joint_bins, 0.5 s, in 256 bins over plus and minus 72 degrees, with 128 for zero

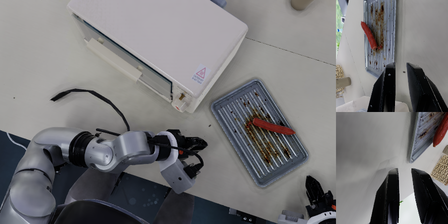R joints 11 -65 -25 22 -69 -62 -9, 234 -333 26, 72 32 -62, 43 49 76, 15. L joints -41 23 -54 -35 49 32 -64, 222 -85 66, 35 -68 -65, -53 43 -73, 13. Camera 127 -47 822, 18 7 -98, 35 -94 0

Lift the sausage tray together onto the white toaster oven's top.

128 128 128 128 128 128 128 44 125 120 127 163 121 113 152 44
